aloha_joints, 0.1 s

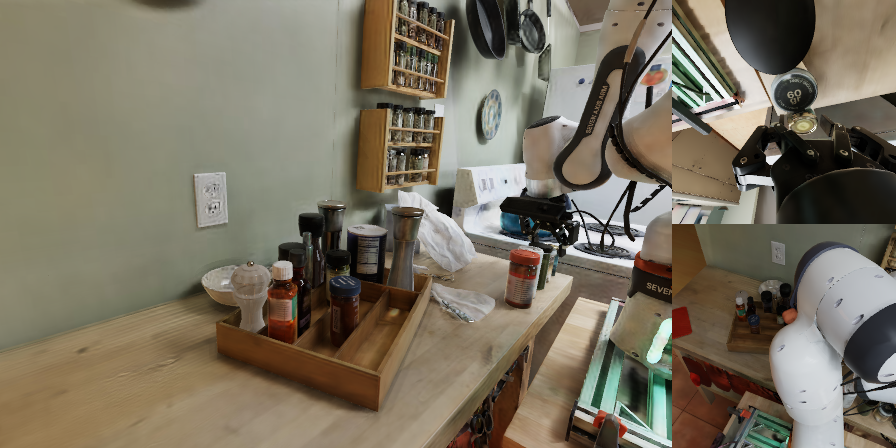R joints -73 -11 28 -169 -48 163 108, 227 -263 68, -11 -33 -94, 95 -31 0, 66. Camera 59 753 327, 66 -71 -24, -73 -69 3
[-1.281, -0.198, 0.493, -2.946, -0.836, 2.853, 1.889, 0.75]

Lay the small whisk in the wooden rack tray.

[-1.110, -0.319, 0.386, -2.975, -0.498, 2.783, 1.608, 0.75]
